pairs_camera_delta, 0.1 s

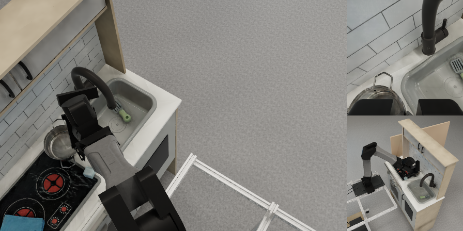R -252 56 999, -45 -19 87, 88 -26 40, 4. Camera 985, 0 -47 -88

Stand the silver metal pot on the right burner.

position x=-34 y=+53 z=-21 rotation rx=-0.6 ry=-7.7 rz=-14.8 grip=-4
